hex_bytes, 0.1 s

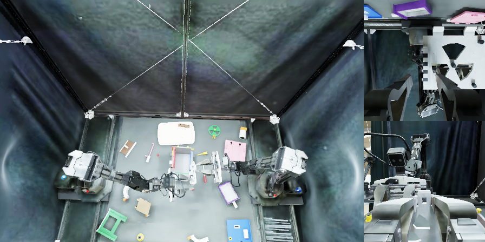R 93 1040 258, -98 -17 -7, -7 1 100, 20. L 66 1074 189, 98 16 7, -7 -1 100, 33. Camera 1254, 2 90 44, 100 -2 0

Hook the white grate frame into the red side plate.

800800800800800800FE57FE80A8058008008007B9
